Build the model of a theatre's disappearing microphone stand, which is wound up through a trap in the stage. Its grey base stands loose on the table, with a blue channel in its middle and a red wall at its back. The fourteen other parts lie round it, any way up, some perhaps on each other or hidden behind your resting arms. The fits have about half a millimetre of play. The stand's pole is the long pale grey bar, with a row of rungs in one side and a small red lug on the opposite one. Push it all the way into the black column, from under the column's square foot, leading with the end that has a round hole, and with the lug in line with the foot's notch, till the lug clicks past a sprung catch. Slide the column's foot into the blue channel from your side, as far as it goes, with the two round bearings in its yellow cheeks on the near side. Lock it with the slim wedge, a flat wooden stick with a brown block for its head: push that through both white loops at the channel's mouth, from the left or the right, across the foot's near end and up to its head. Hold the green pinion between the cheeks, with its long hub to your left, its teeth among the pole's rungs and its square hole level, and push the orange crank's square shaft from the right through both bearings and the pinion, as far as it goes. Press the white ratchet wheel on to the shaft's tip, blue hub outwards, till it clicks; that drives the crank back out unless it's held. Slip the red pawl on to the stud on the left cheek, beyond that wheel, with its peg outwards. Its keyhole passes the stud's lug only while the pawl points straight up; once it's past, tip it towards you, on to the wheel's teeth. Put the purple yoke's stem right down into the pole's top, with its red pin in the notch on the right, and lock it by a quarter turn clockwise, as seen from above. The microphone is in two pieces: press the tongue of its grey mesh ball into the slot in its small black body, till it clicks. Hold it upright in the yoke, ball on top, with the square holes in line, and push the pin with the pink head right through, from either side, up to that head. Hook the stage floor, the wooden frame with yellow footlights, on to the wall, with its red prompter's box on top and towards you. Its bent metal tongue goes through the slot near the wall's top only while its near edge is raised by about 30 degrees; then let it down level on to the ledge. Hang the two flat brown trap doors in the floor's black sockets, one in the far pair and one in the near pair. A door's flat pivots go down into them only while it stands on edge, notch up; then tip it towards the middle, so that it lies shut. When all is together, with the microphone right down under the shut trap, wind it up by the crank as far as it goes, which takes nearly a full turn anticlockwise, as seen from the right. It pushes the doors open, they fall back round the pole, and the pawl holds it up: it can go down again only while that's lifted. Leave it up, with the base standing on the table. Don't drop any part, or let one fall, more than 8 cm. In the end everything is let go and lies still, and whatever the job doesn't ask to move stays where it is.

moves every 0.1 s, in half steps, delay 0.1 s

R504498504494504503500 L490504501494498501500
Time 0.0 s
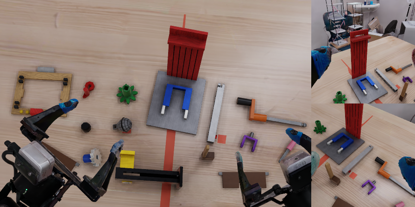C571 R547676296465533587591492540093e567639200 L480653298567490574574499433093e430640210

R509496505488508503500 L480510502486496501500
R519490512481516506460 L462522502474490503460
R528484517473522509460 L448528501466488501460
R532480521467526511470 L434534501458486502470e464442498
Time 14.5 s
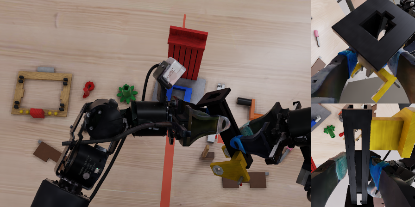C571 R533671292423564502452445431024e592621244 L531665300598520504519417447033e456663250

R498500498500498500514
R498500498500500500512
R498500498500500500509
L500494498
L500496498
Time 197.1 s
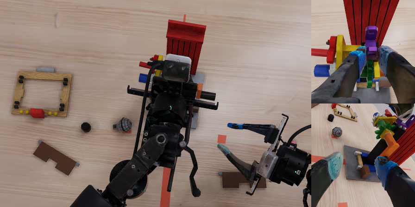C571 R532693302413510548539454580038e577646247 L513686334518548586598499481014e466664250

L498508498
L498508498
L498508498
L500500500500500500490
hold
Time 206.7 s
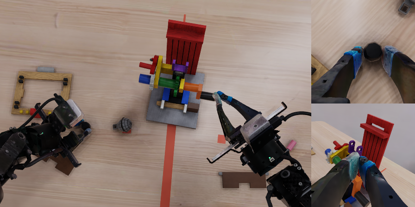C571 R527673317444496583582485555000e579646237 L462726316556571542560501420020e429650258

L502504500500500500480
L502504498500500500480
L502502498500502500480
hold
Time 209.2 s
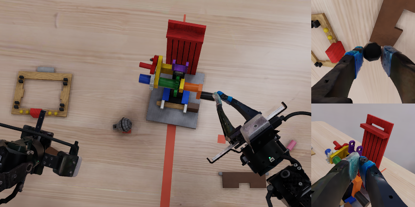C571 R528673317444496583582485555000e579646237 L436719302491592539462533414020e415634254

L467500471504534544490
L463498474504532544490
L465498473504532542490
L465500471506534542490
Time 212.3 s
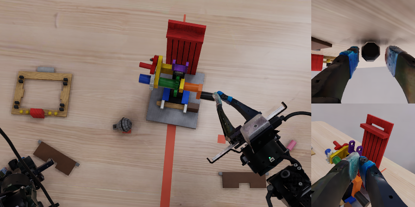C571 R528673317444496583582485555000e579646237 L420726294466576555415500447030e418640248

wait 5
L504492496
L507484491
L512474483500494498500
L514466476502490496500
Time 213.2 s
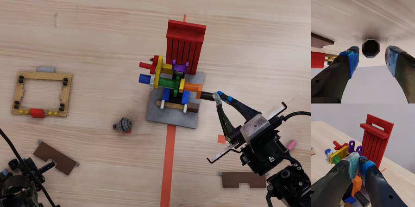C571 R528673317444496583582485555000e579646237 L421723292464576555416500445030e417639247

L512472483507476491500
L505480489511464491500
L500488502515456488511
L504496504517450486511
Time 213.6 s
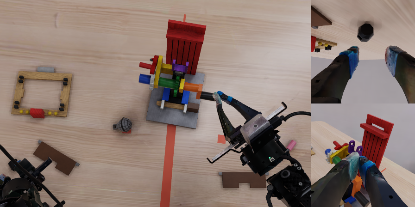C571 R528673317444496583582485555000e579646237 L422719290456574551431509428034e417639245

L501496508521446486507
L501498506521446486500
L496498504519446488500
L498498504519446486500e520524502
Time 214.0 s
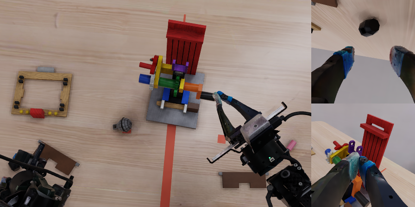C571 R528673317444496583582485555000e579646237 L422718290445572542465525410041e421645243

L499498506521446486500e521522504
L497496510521448488500
L497496510521446488500
L497496508519446488500
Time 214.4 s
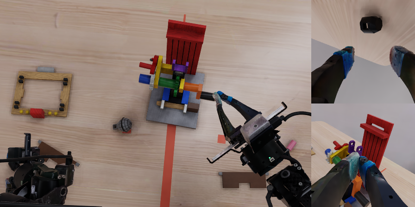C571 R528673317444496583582485555000e579646237 L422718290437573529503539408041e425649242

L499496510519444486500
L499496510519444486500
L497496510519444486500
L499496508516446484500
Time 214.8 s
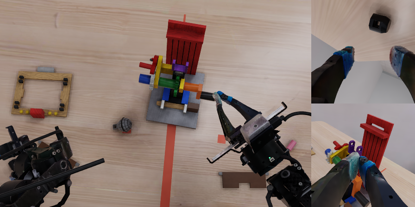C571 R528673317444496583582485555000e579646237 L422717291436576512541547422041e430654243

L497496508514446484500e533522507
L497496508514444484500e533522511
L501498506514442482500
L499498508512444483500
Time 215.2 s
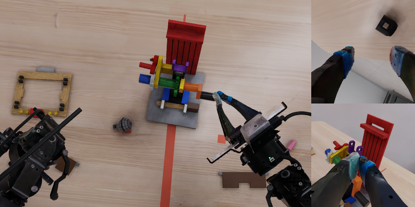C571 R528673317444496583582485555000e579646237 L421717292443582496572547450041e435656246

L499496510512444481500
L499496508512444479500
L499496508510446479500
L485490510507450485500
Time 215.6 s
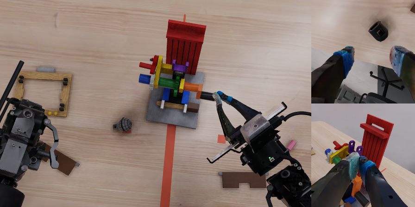C571 R528673317444496583582485555000e579646237 L423717294462591483592536487041e434655251

L489492509506450481500
L493494509506448477500
L493492509506446475500
L493492509505448473500
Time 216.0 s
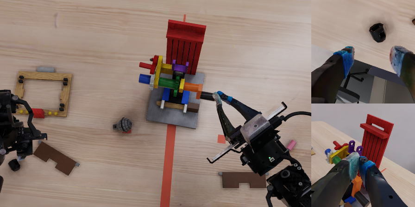C571 R528673317444496583582485555000e579646237 L423716295486596476596519522041e430652255

L493494509505452473500
L495496509503454474500
L497496506502466480500e483482512
L494496505501476486500e481480508
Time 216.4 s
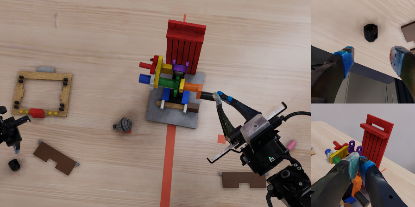C571 R528673317444496583582485555000e579646237 L423715297512597478586500550041e429650257

L488498501500490496500
L494500501
hold
hold
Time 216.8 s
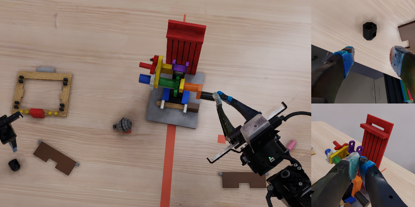C571 R528673317444496583582485555000e579646237 L422714297515596478584499554041e427648257

hold
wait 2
L500518498502500504494
L502534496503500506494
L507538489
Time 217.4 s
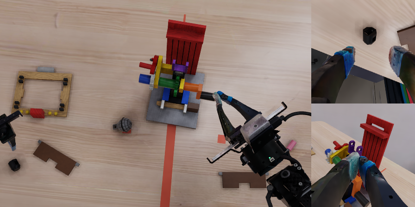C571 R528673317444496583582485555000e579646237 L422716298513597481584499554038e427648258

L509532487
L505526489
L503522492e498496504
L505518493e496496504
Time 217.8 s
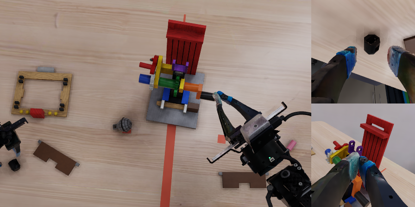C571 R528673317444496583582485555000e579646237 L423723296514597480584499555036e429650258

L499514494
L498514496
L502516496
L506514495
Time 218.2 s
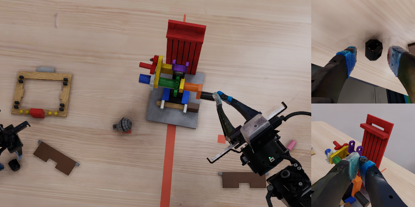C571 R528673317444496583582485555000e579646237 L423725295513597480584501555036e429650259

L504508498500500500464
L502504500500500500464
L502502500498500500479
L504502498498500500481
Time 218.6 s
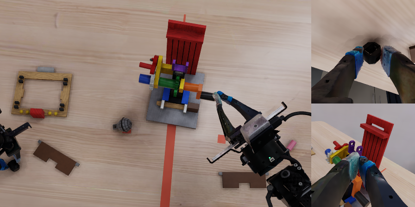C571 R528673317444496583582485555000e579646237 L423726295513597480583501555020e430650259

L504502498500502500481
L504502498500502500481
hold
hold
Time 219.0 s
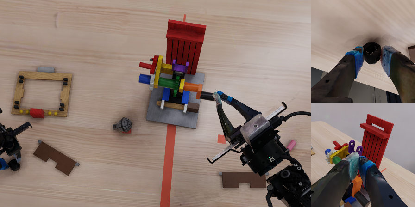C571 R528673317444496583582485555000e579646237 L423726295512597480584501555020e429650259

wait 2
L500490500
L502480500
L508468501506506497490
L510460503512510497490
L526470501523522492490
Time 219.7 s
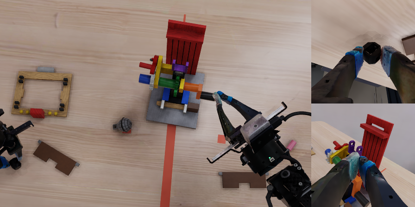C571 R528673317444496583582485555000e579646237 L425721296513598483586498551020e427649254

L538482500531532487490
L548492497535540486490e476484444
L552494499539540486490e479482448
L552496495539544486490
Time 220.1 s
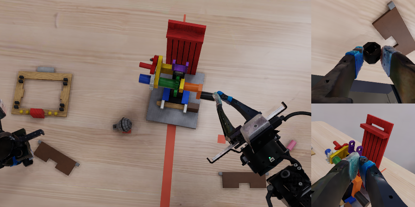C571 R528673317444496583582485555000e579646237 L435718297521598504594479525020e424648244

L556498494539542484490
L554496499539540484490
L556496498539540484490
L554498497539540486490
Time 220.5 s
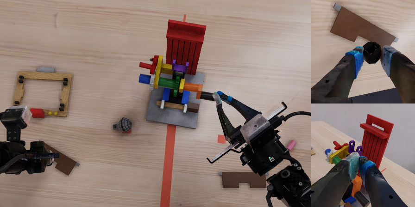C571 R528673317444496583582485555000e579646237 L446717296535590524593466488020e423646236

L558498496537540484490
L560500494537542484490
L558500496539542484490
L556502494537540484490
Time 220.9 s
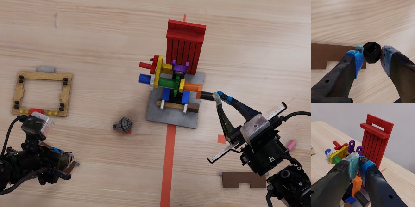C571 R528673317444496583582485555000e579646237 L458717296554577536580467451020e424647234

L558500496535538484490
L558498500536538482490e501506530
L558498500538540482490e498506540
L552502495537544488490
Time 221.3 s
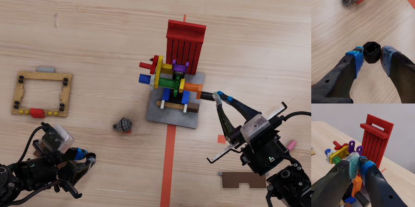C571 R528673317444496583582485555000e579646237 L470716295572559537559476423020e426650238

L552500501537540486490
L553500503535536484490
L549506503533534487490e524514562
L533516505523524492490e526512560
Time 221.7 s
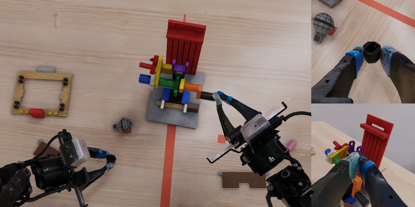C571 R528673317444496583582485555000e579646237 L481717294586541529534494406020e430653246

L518526502514518497490
L506526503506508499490
L501522506
L496512504
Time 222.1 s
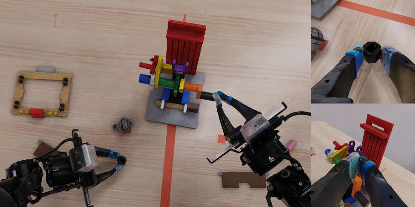C571 R528673317444496583582485555000e579646237 L483721294589538524526500404020e435655253

L496504504
L496500504
hold
hold
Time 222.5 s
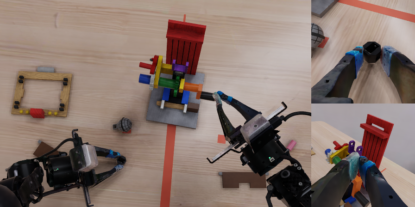C571 R528673317444496583582485555000e579646237 L483722294589538524527500404020e436656255

hold
L498504502
L498508500502500496490
L500512500
L500514502502500496490
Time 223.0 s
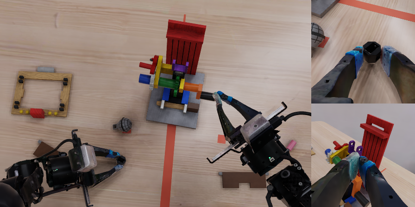C571 R528673317444496583582485555000e579646237 L483723294590536524526500404020e439657256

L500508502
L498506502
L498504500
L498504498
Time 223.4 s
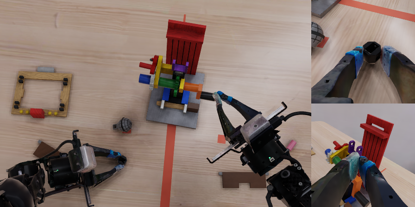C571 R528673317444496583582485555000e579646237 L483723295591533525526500404020e442658259

L498504498
L498504498
L498502498
L498502498
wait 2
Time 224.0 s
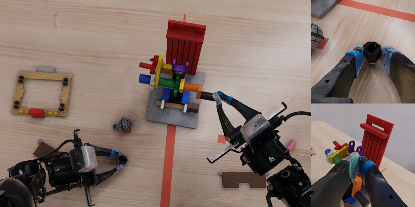C571 R528673317444495583582485555000e579646237 L484723295591534525526501403020e442658259

hold
L498500500498498502514
L496502500498498502510
L498500500500500500508
L502496502
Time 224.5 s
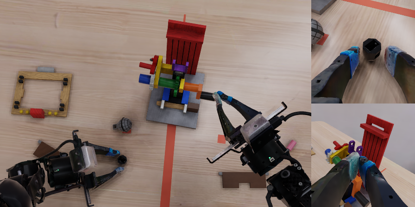C571 R528673317444495583582485555000e579646237 L482724295590536525527500404029e441657258

L506496499
L506498501
L502498502
hold
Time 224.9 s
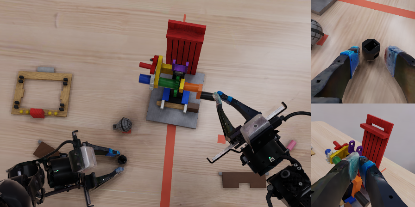C571 R528673317444495583582485555000e579646237 L483724295590535525527500404029e441657258

hold
hold
L492496499
L481494496
L468490497498500504500
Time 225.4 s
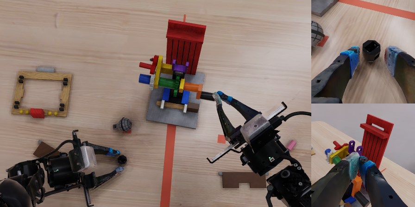C571 R528673317444495583582485555000e579646237 L482723295590535525526501403029e439657257

L461486496497502508500
L471482509496504522500
L484480522495506535500
L505472534496510543524
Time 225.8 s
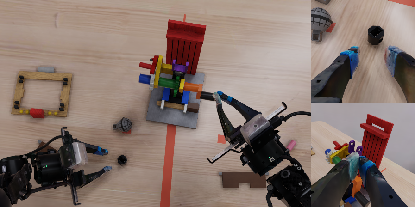C571 R528673317444495583582485555000e579646237 L476722296584550521524501403029e431653255

L514472541495510549524
L521470544493510549514e485478530
L521472546493512549500e497478553
L517474549495516553500
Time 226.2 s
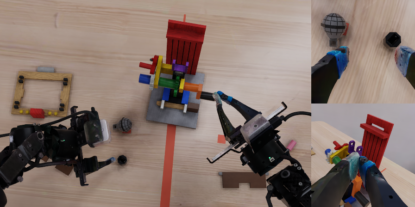C571 R528673317444495583582485555000e579646237 L478718303560579511517501402053e428648258

L521474548495514551500
L527474546495512547500
L523478544495512545500
L517482532495510533500
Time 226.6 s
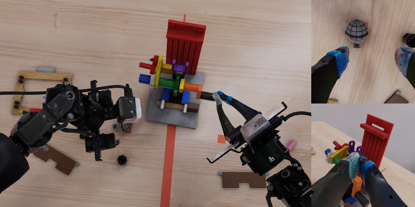C571 R528673317444495583582485555000e579646237 L480715312528596503509500400053e433646270

L510488523498506522500
L503496512499504512500e513484527
L500500504e502486516
L496500502
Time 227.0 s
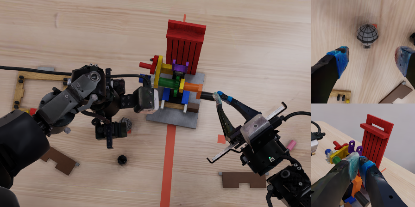C571 R528673317444495583582485555000e579646237 L482713314518598500505499400053e438645276

hold
hold
hold
L500520504502496498494
L503536506502496498494
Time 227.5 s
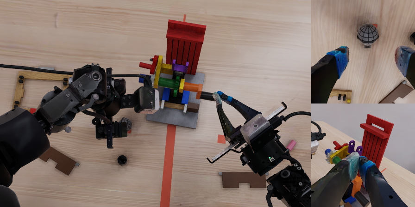C571 R528673317444495583582485555000e579646237 L482714315520598502506501400051e439645277

L502540502
L506532495
L504524498e511500509
L504522498e509498507
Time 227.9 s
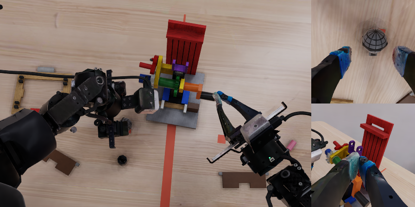C571 R528673317444495583582485555000e579646237 L482721315519598502508500400048e442646278

L502518500
L504514502
L504514500
L504516500
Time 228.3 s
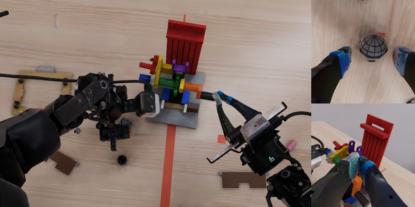C571 R528673317444495583582485555000e579646237 L482724316519598502508500400048e444646278

L504514500
L502508498500500502460
L504502498500500502460
L504500500502500500466
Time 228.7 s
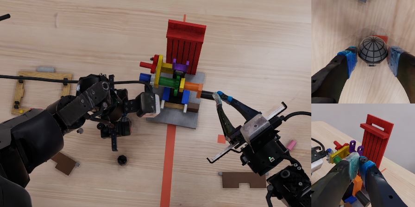C571 R528673317444495583582485555000e579646237 L483725316519598502508500400031e445647279

L504500500502500500469
L504500500500500500469
L504500500500500500469
hold
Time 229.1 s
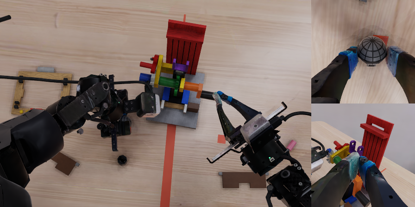C571 R528673317444495583582485555000e579645236 L483725316519598502508501400031e444647278

L504500498
L504500500
hold
L504500500
L504500498
L504500498
L504500500
R498508484502498498500 L504490500
R497516468502496496500 L504480498
R496534438503490490500 L506466495503496494490
R493546412505486487500 L503458494507492487490
R495558396503484486500 L496466484514482476490
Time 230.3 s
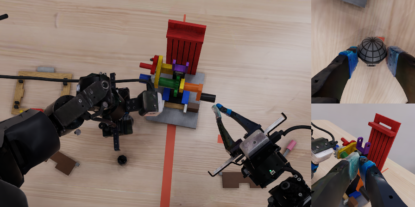C571 R526677307439494579578478559000e580645233 L484719316523597505511503401031e440646276

R495562392500484484500 L495476474519476468490
R495560396501484486500 L496486462520472464490
R496556400503484486500 L496488462522468462490
R498544426501488488500 L498490460522468460490
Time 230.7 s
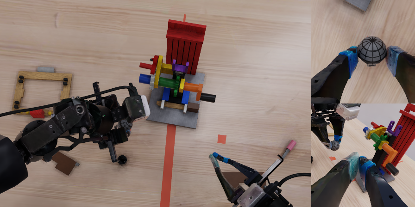C571 R526688287430499571568468566000e580644228 L485715312543586528534513407031e428645265

R497532448499492494500 L496492460522470460490
R498514476e491506487 L496492460522470460490
R497508488 L494492458522468460490
L494492460522468462490
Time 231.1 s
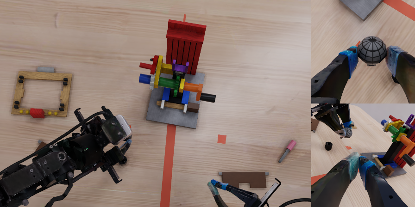C571 R525692280427501569564466569000e579644226 L485712306556563554559515420031e423646252

L494494460520468462490
L494496462520468462490
L496496462520468462490
L495508470515474470490
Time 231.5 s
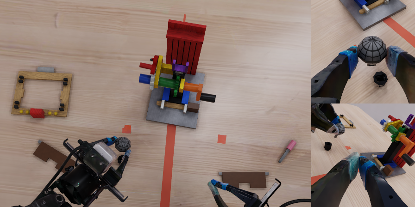C571 R525692280428501569565466569000e579645225 L485709300556535575578508438031e425649243

L496516478510480477490
L495518490505488487490
L498518496
L498510500
